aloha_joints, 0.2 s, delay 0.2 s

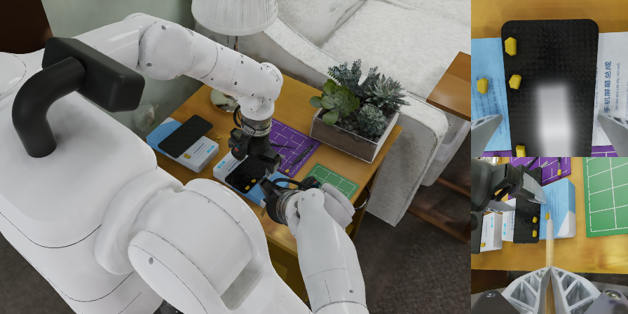R joints -84 -40 54 -112 105 35 -28, 372 -67 133, 36 55 -75, 0 -80 -59, 7. L joints 6 -97 76 -40 -5 -42 -18, 506 68 40, 0 0 -100, 4 100 0, 86. Camera -199 -396 1089, 51 38 -77, 60 -80 0
[0.108, -1.691, 1.321, -0.700, -0.080, -0.741, -0.311, 0.82, -1.459, -0.703, 0.943, -1.946, 1.828, 0.602, -0.495, 0.07]

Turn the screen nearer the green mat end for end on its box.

[0.093, -1.688, 1.319, -0.720, -0.083, -0.738, -0.313, 0.83, -1.459, -0.703, 0.943, -1.946, 1.828, 0.602, -0.495, 0.00]
